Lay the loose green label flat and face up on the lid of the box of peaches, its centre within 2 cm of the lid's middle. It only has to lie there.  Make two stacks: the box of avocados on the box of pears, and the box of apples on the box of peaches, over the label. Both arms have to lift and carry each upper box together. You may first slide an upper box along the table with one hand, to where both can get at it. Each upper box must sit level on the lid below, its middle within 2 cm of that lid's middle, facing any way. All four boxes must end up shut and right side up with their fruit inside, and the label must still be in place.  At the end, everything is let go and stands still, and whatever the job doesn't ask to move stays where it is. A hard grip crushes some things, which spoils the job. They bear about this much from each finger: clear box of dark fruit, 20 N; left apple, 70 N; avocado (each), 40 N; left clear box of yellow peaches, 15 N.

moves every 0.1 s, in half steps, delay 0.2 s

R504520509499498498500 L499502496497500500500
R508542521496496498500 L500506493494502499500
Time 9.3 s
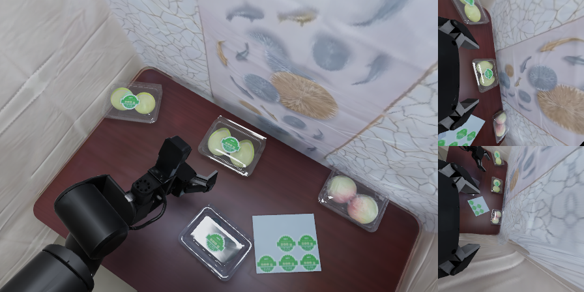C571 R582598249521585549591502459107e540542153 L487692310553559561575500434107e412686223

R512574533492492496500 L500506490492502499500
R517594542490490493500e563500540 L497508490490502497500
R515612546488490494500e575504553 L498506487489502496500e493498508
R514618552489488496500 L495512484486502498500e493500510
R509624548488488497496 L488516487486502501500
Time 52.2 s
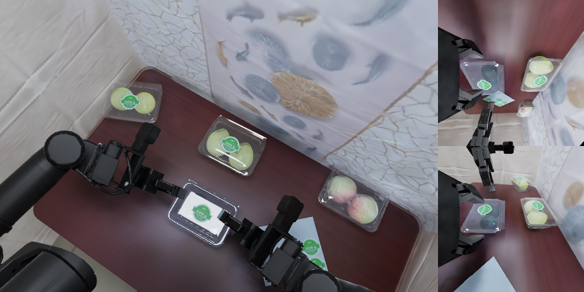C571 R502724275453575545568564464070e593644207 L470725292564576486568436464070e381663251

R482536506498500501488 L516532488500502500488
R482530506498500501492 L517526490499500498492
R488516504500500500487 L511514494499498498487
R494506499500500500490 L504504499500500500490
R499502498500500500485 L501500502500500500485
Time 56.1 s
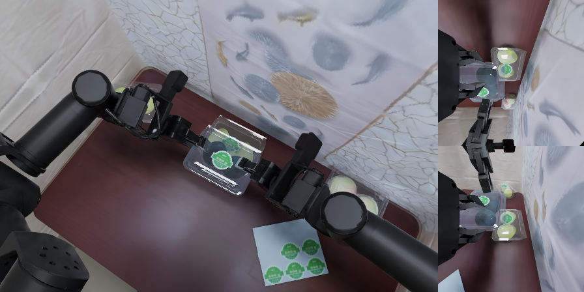C571 R515706311452576544568564464046e587629223 L488706325564576485568436465044e398656283

R521506562 L529506561e554476545
R512518539 L521518537e529478528
R499524516 L508526514
R496522505 L504524502
R496518501e495524496 L504520499
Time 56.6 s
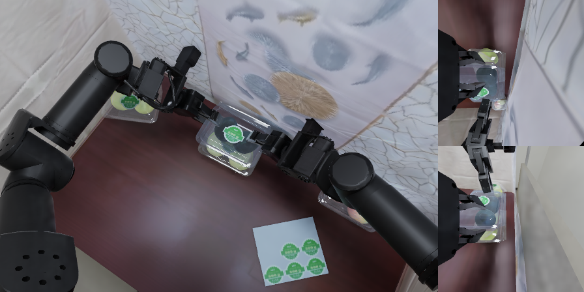C571 R521709325453576545568564464046e579629231 L494709339564576486568436464044e411654293

R496516501e496524495 L503518498e498492504
R494508499 L505510496e496490505
R494502499 L503504498
R496502498 L502504496
R494502499 L504504495
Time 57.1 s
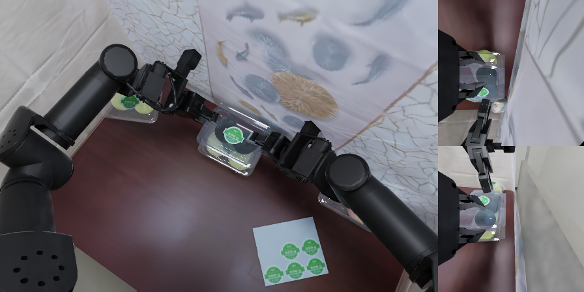C571 R521711325453576545568564464046e578632231 L494712340564575486568436465044e411653293

R494502499 L504504495
R496502498 L502504496
R495502496 L502504496
R493502498 L504504495
R494502499 L504504495
R496502498 L502504496
R495502496 L502504496
R493502498 L504504495
R494502499 L504504495
R496502498498502501525 L502504496500502500527
R495502496498502501525 L502504496500502500527
R498504497498500501517 L499506498500500503519
R507502502 L497504502500500503505
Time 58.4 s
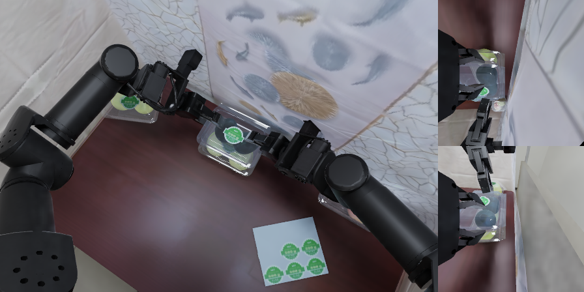C571 R519711325452575545568564464066e578632231 L495711339565575485567435464066e412653294

R504500502
hold
hold
R515482494 L486480508
R526464485 L472462513
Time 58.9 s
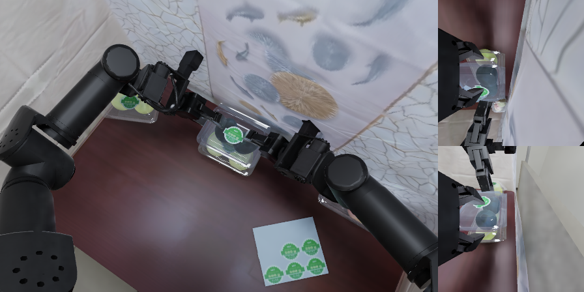C571 R519711325452575545567564464070e579632230 L495712339564575485567435464071e412652294

R531466459504484492500 L447464533509514506500
R526482428506468488500 L429478541513530510500
R520508410505458484500 L426488548517540512505e508422537
R513526405507452480500 L424504545520548517505e504422532
R509532403507450480500 L411516542522556523506e502434523
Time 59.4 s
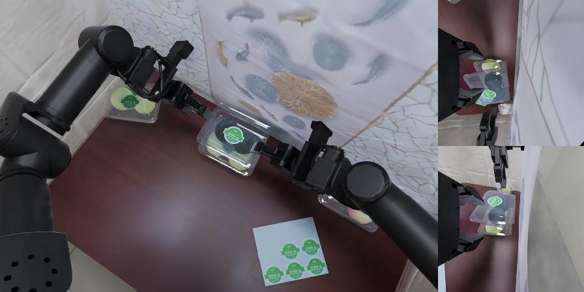C571 R525708311450578537578559480070e587626225 L483706345558579479563441450072e412644298

R511534402504450479500 L407518543524560525500e502448516
R511532404504450479500 L410518540524560525505
R509530406506450481500 L422518533520552523500
R509530413506452481500 L431518532519548518505
R507528420504452479500e501468502 L431516532519548518500
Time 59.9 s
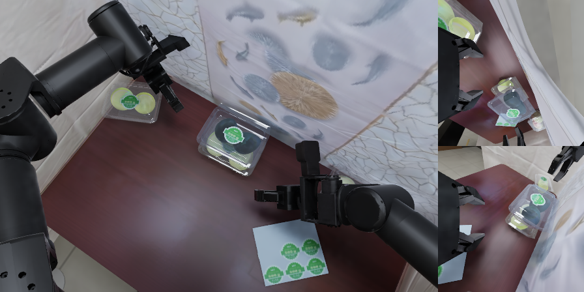C571 R528716286453586520587543524070e591621221 L463711355531592474537464414080e412633302

R505524434504450479500e492466513 L431516532519548518505
R506522445507448480500 L434516532518548517500
R506520455507450480500 L432516533518546517500
R504520462504450479500 L432516533519546518500
R503518468504450479500 L432514533519548518505
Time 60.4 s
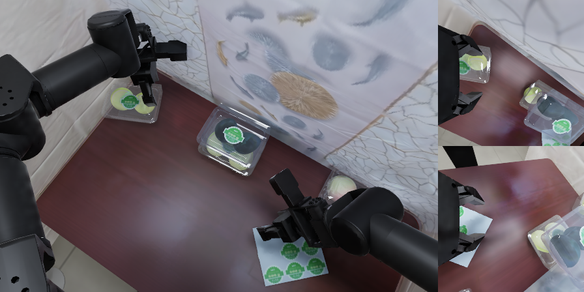C571 R530723270464593506574525563070e590615222 L446715364506598483497484401086e409631302

R504518469507450480500 L432514533518548517505
R505518466507450480500 L428514534518546517506
R505516466504450479500 L427516535518546517500
R505516466504450479500 L425516537518546517505
R504518469506450478500 L423516538519546518500
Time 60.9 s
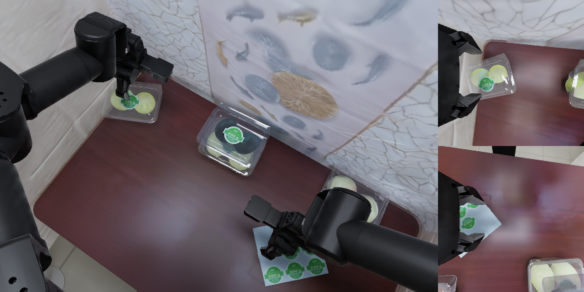C571 R531728262481598499540509591070e583611229 L430719373487599503454497411093e405630300

R506518468504454479500 L427514535518542517505
R506516471504458482505e481506514 L430514533515538514500
R506512478503470488505e495516504 L445510527510528510500
R496508481502480493500 L456508518507518510500
R500504493501490494500 L480502513504510505500e499510498
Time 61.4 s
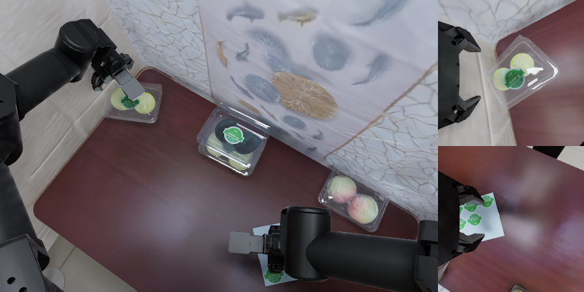C571 R532732256498600500503500600074e577609234 L413723382479595524425500434098e402630299

Re502506499 L495500504
Re506506495
hold
hold
hold
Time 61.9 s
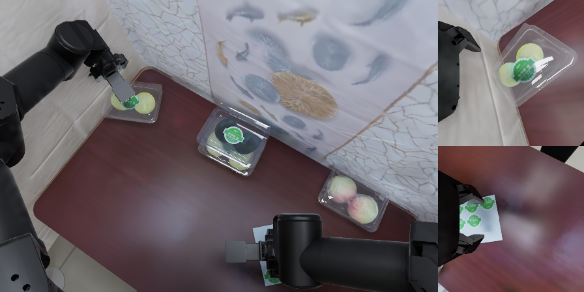C571 R532733255500600500499500600074e576612235 L410723384479594527422500438098e403632299

hold
R500522500 L502516499
R500546500 L505530496
R499558496 L506542495500502500500
R499560496e507566490 L504548495
R500546497e514560485 L499550496
R497532492 L498548497
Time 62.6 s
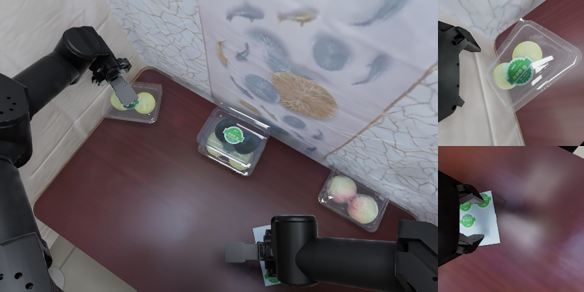C571 R532743256501600501498499600074e576619235 L412731383479594527421500439098e407635299

R497522500 L496540498
R498522501 L496534498
R500514500500498500465e507522490 L497518500
R502506499500498500465e512516489 L499506498
R499502496500502503476
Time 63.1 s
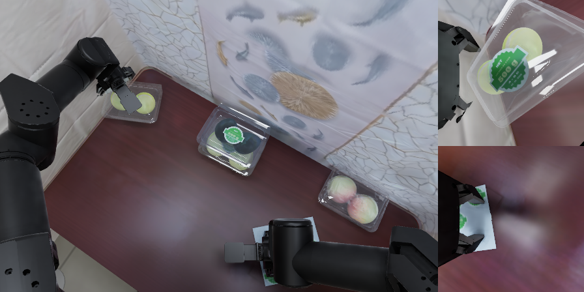C571 R532748255501600500498500600064e577627234 L412740383479594527421500439098e413641300

R502504496500502500490
R503502498500502500493
R503502498500502500493
R503502498500500500492
R502502496
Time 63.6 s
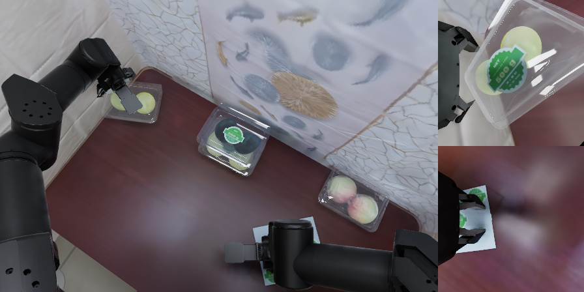C571 R532747255500600500498500600048e578628232 L412740383479594527421500439098e414641300

R502502496
R503502498
R503502498
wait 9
R500502503500504500490
R497502510500508500490
R495502516500510500490
R492502523500512500490e501526492
R492502529503512500490e502532489
R490502527503512500490
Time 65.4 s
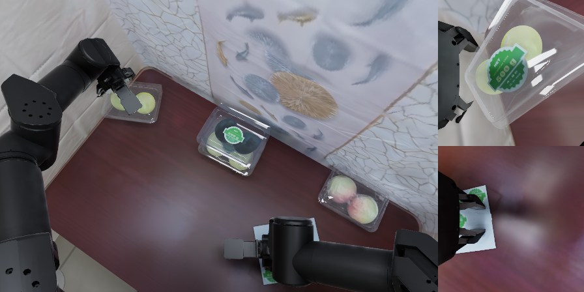C571 R531747257501600499505501600048e577630232 L411740383479594527421500438098e414641300

R491502524503510500490
R492502523503510500490
R495492516503506500490
R497480510e508504491
R502464506e517490490
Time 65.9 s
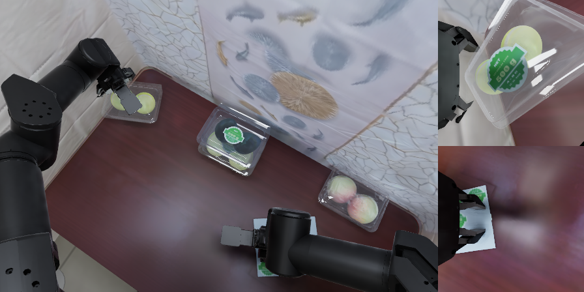C571 R530747261500600500513500599048e578633231 L411740383479594527421500438098e414641300

R502454506
R508454511
R511458512
R508476507
R502490506
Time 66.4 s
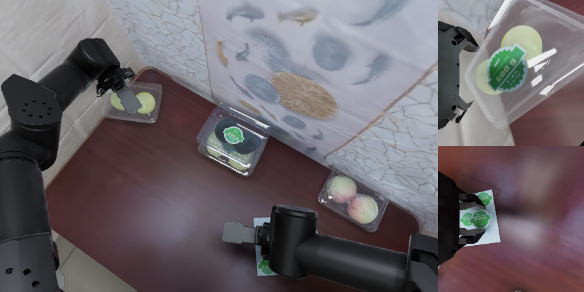C571 R531738262500600500513500599048e580630230 L411740383479594527421500438098e413641300

R500496503
R500498503
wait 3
R509494506 L506500491
R517490510 L514500482500502500500
R529484516500504500490 L520500467
R538482517 L526500458498502497500
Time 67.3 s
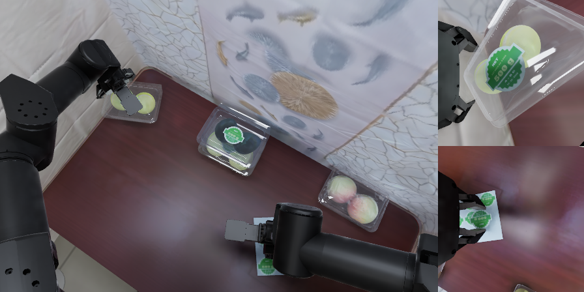C571 R533735263500600500513500599048e582626229 L412740381478594527421500438098e410640299

R548478524502506499490 L528502441495500496500
R555474526502506499490 L532504426495500496500
R560470530502506499490 L533506420494500495500
R564468532502506499490 L531506419494500495500
R565470533502506499490 L530504420494500495500
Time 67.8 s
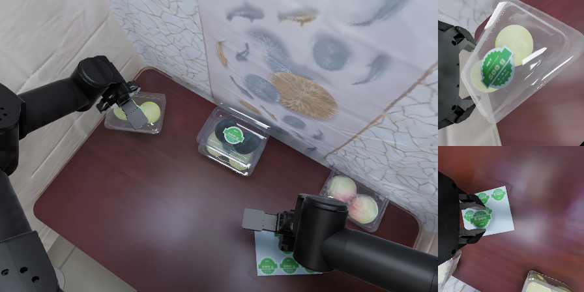C571 R544729268499600500518501598048e587620226 L418740367480595525422500438099e397635294

R568472534500508497490 L529504418494500495500
R568474534500508497490 L527506420495500496500
R568478534502506499490 L527506420493500498500
R570482533502506499490 L527506417492502496500
R572486533502508499490 L527506420494500495500
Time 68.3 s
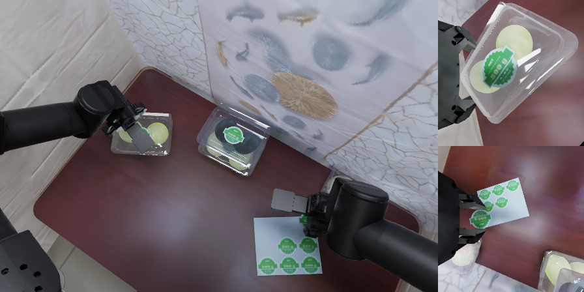C571 R560722277499600500524500597048e590613222 L425740347483596521423500436099e388632289

R572488533502508499490 L526506418495500496500
R572492533500508497490e497490502 L529506418493500498500
R571496534500508497490e493494508 L529506418492500496500
R571496534499508498490 L530504420494500495500
R567498529500506500490 L530504420494500495500
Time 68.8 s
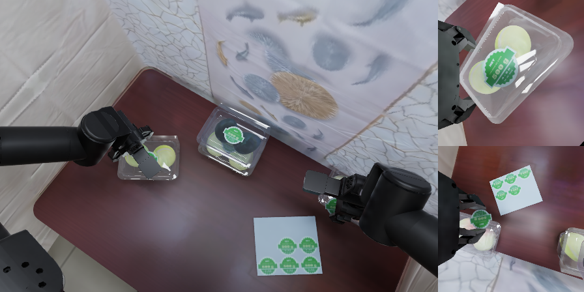C571 R577720285500600500530500595048e591612221 L432741328487598516424501435099e385631285

R560502527502506499490 L533506420492500496500
R547512519 L534506422493500498500
R536520515499504498490 L538506421493500498500
R519528506 L543504420494500495500
R506530501 L543504425494500495500e506526498
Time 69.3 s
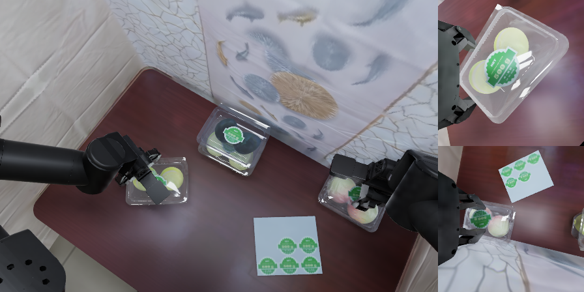C571 R591720292500600500535500594048e590614222 L440741310490599512425500434099e384632284

R498524497 L546504425492500496500e512532499
R499518498 L549506425494500495500
R500514500 L543504440494502495500
R500514500 L534502452495502496500
R500510500 L518502474
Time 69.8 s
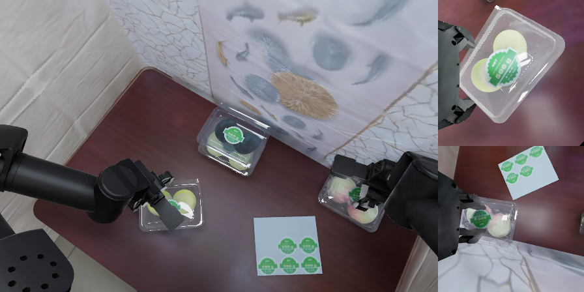C571 R592725292500600500536500593048e589618223 L451742293494599508425500433100e387638285

R500506500 L509502486
hold
hold
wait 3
R500500500500500500517
R500500500500500500517
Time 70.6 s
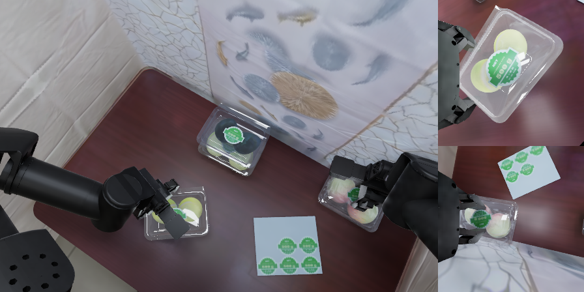C571 R592726292500600500535500594048e589619224 L453742290494600507425500434099e388640285

R500500500500500500512
hold
hold
hold
hold
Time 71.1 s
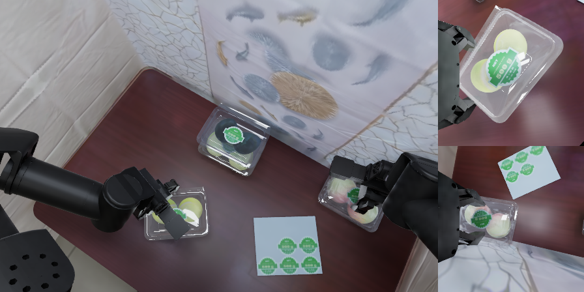C571 R592726292500600500535500594063e589618223 L452742290494600506425500434099e387638285

R500488500 L488488514
R500478500 L476476528
R493462500501504502500 L475436536502496499500
R484456499501506504500 L481404532503494498500
R461462502503512510500 L494418522500478487500
R442472499505518516500 L497448510497460480500
R426484498504522519500 L498468507498454477500
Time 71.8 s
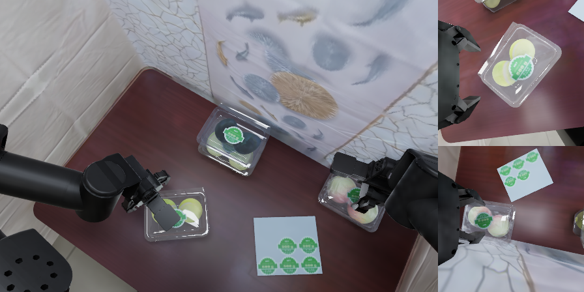C571 R588719292497600501540501592063e590615222 L448728293497600503430500429099e381629281

R424490499504524522500 L501480504496454475500
R420494497504524522506 L498484504495454476500
R425496497504526522506e505502494 L498484507495452476500
R423494498504526522506e505504494 L496486508496452478500
R430492497504524519500 L495488506496452478500
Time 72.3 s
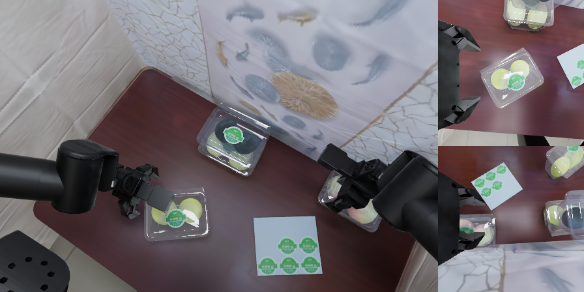C571 R568717291478597508559507580067e592615219 L449723291520598499468506406099e374619274

R426494495504524522500 L495490504495452476500
R426496495502524523500 L491492504495452476500
R426496495504524522500 L490492503493452478495
R429496496504526522500 L491494502493452478495e491470474
R428496494502526523505 L494494502493454478500e493472480
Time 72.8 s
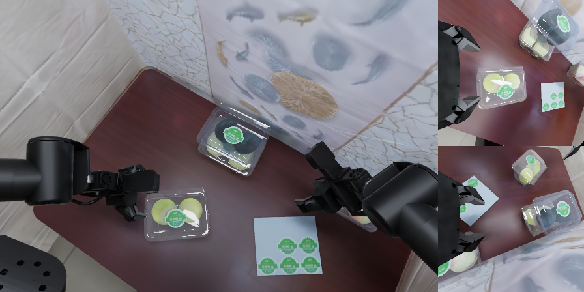C571 R550716291464591519574515565070e594620216 L449720290540591506512501401098e369612266

R429494496504524522505 L486498495492454479500
R428494494504524522506e505524484 L488496497492452479500
R428496494502524523500e505524484 L488496494490452480500
R431498492504524522500 L489496496492454479500
R430498493504524522500 L489498496492454479500
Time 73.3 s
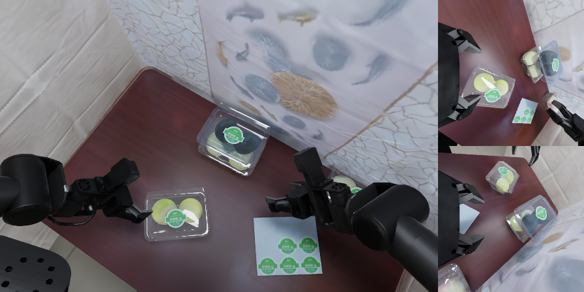C571 R531714291453582532583529547077e596628212 L449718290555581521552487416095e367608260

R427496493502524523500 L490498493492452479500
R425496494502524523500 L491496492490452477500
R426496491502524523505 L494498489490454477500
R423496491502526523505 L494498492492454476500
R423496491502526523505 L494496489490454477495
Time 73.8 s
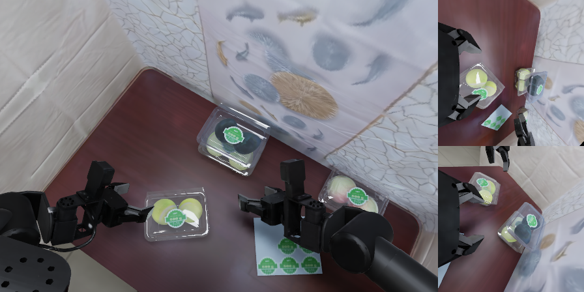C571 R513713290448571547585544529079e595639208 L448716289558571540578467446095e367611259

R419496489502522523500e476550495 L493498488490454477495e516546541
R423498491503520520500e473546500 L498494487492454476500e525562554
R429500489502520519500 L496500481488456477500
R440500490502516516500 L497500482489462478500
R448500491501512514500 L500498483491466482500
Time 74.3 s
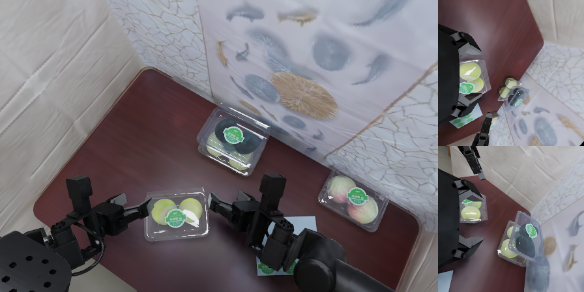C571 R494712290448558563580559511083e588653206 L447713287550560562582443489090e372626269

R462498496500510510500 L499500486493474488500
R469498496500508507500 L500502487494482489500
R483496498501504504500 L500500497498492494500e501518492
R493498498 Le490498487
L497498502
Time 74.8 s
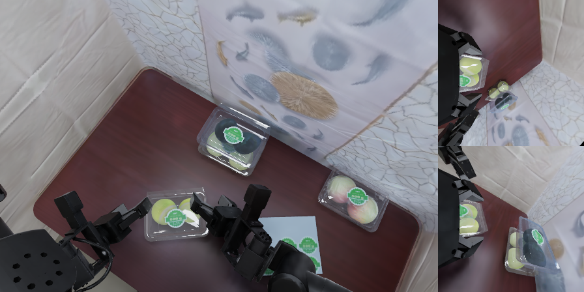C571 R486712289449555567576564506083e584660205 L447713285545559567576435506090e379639276

hold
hold
hold
hold
hold
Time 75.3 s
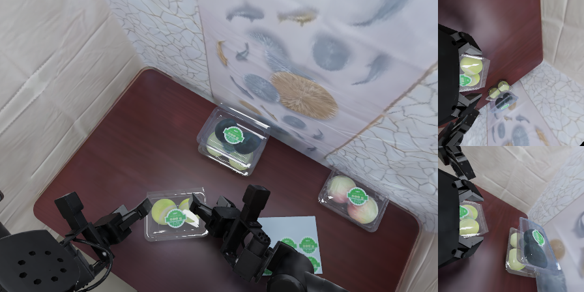C571 R486712289449555567576564506083e583661205 L447712285544559568576435506090e379640275

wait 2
R497516500 L503516500
R493532498 L507534500
R486550495 L513548498500498500493
R484558495500498500500 L515554496500498500493e516546488
R482554493500498500493 L516548495500500500489
R484548495499498498493 L518540497500500500493
R482536496500498500490 L517532500499500498490
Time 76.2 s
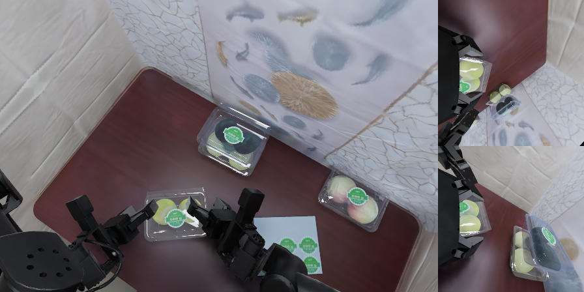C571 R484723289449554567576565506082e579665205 L449724285543559568576436507082e383648274

R483530498500500500493 L517526500499500498493e501518484
R489518496500500500487 L510514500500500500487e490508480
R495508496500500500490 L500506500500498500490
R500502500500500500485 L496500498500498500485
R497500500500500500490 L499498498500500500489
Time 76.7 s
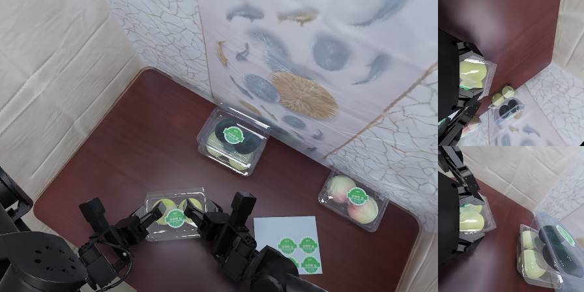C571 R481728288448554566576565507064e575668206 L452729285544559568576435507065e384653272

R496498498500500500493 L504498499500502500493e485494484
R493496498 L507496500e484494482
R493490498 L506488501
R493482498 L507480500
R497474502 L511472504
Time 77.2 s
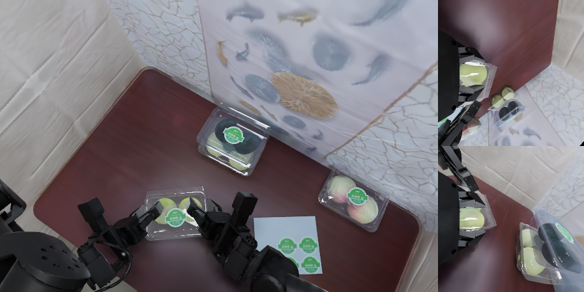C571 R481728288449554567576564506055e575667206 L451729285542560568577437508056e382651270

R499468506 L513468508
R501468512 L514466512e481478492
R502468513 L515468514e480478490
R499480508 L512478509
R496490501 L510490503
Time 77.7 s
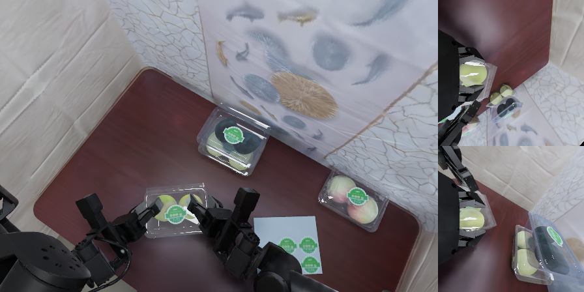C571 R483722291449555567576564506055e577665207 L453723287542560568577437508056e380648270

R495498496 L507494500
R495498496 L507494500
R495498496e502494509 L507494500
R495498496e502494509 L507496500
R493496498 L506496498
R493496498 L504496499
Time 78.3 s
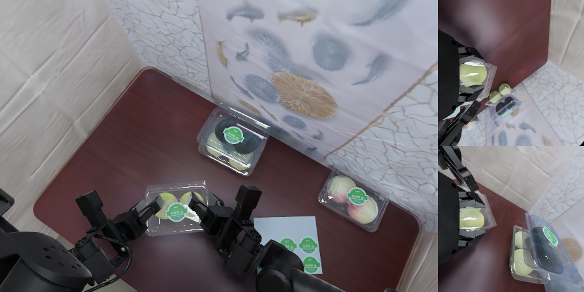C571 R483722291449554567577564506055e578664207 L453722288543560568577436508056e379647270

R493496498 L504496499
R493496498 L504496499
R493496498 L504496499
R493496498 L504496499
R493498498 L504496499
R493498498 L504496499
R493498498 L504496499
R493498498 L504496499
R508494494500502500500 L520492500502504499500
R524490489500504500500 L537488499502506499500
R552484486500510500500 L563482500500512497500
R568480484500514500500 L578478501500516497500
R586474481501518502500 L597470502502518496500
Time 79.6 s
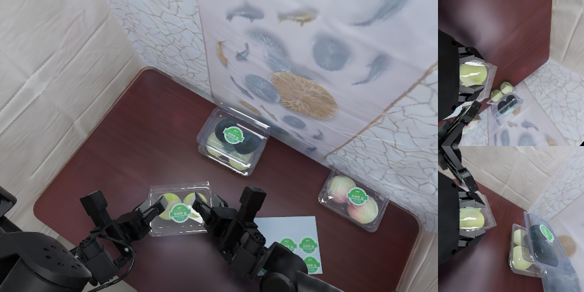C571 R489720289452555569577564503055e582662203 L459721287545560566578437505056e380648271

R599470478501520502500 L610466500502522496500
R606468475501522502500e555458441 L620464500502524496500
R608468474501522502500e550452440 L623462500502524496500e528530511
R610468472500522500500 L624462499502524496500e534534512
R607466472500522500500 L622462498500522497500
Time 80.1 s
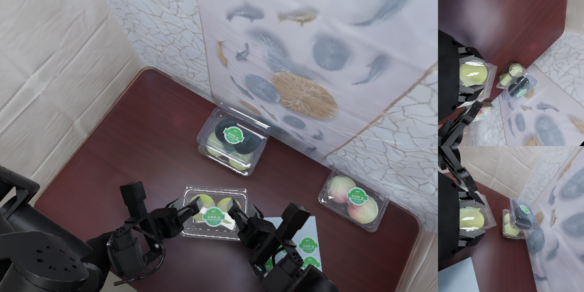C571 R516714284466555577576564488055e594654188 L486715287557560556577437489056e387652276

R607466472501522502500 L624460499500522497500
R606464475501522502500 L624458499502522496500
R606466478501520502500 L626462500502522496500
R607466482503520500500 L625462503501522494500
R607468492503518500500e515446456 L626464510501520494500e579532518
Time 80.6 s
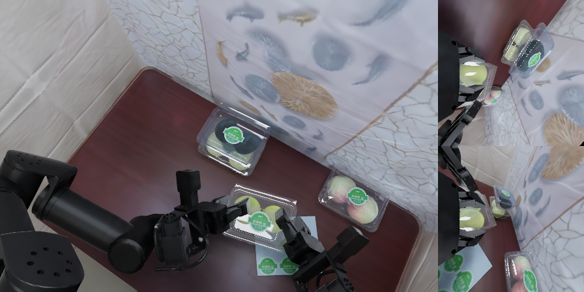C571 R544707276482555581572564472055e602642171 L516708285567561543574437475056e401660282

R607472502503516500500e512450466 L626468515502518496500e584532515
R608476514503512498500 L624474522502514496500
R606480520502510499500 L620478527500512497500
R605482533503508500500 L618482534499508496500
R605484543504506499500 L615484539499506496500
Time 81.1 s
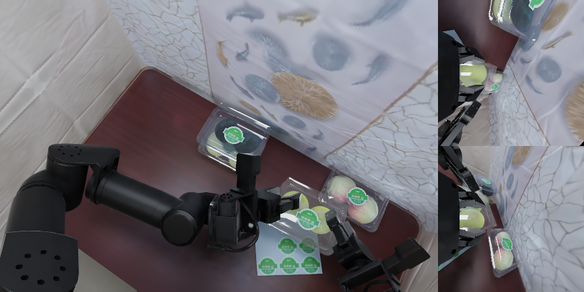C571 R573703276494556583567564462055e605632162 L546703290573560533569437464056e423665287

R605488549 L612490538499506498500
R603488553503502498500 L610492542e594504492
R593488550502504499500 L600494540500504497500e588504487
R584488545 L589496535
R555502533e505494536 L561510521
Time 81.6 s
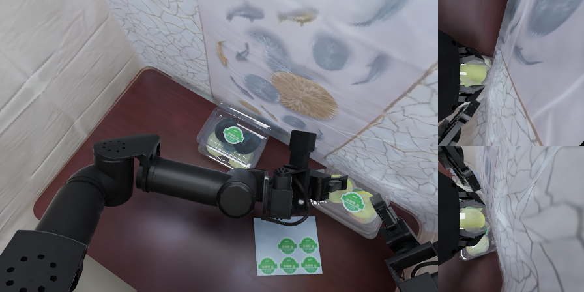C571 R601702287497556583565564459055e606629166 L576702303575559531566437460056e447665289

R535514523e502498533 L539522508
R512522513 L516532498
R503518508 L506528491
R498516504 L502524489
R498516504 L500524487494502499500
